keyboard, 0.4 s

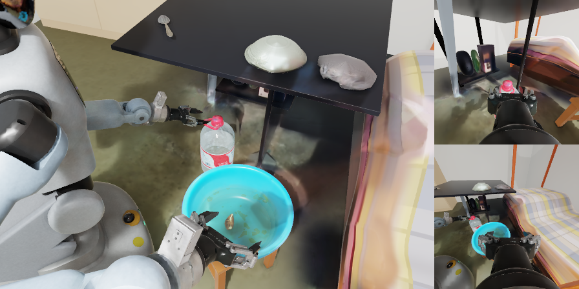R 51 599 341, 52 56 65, 78 -2 -62, 104. L -48 956 1075, 83 42 36, 39 0 -92, 69. Camera 1339, 1 72 69, 100 -1 0

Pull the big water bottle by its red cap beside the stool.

L> d11 f9 w10 x1
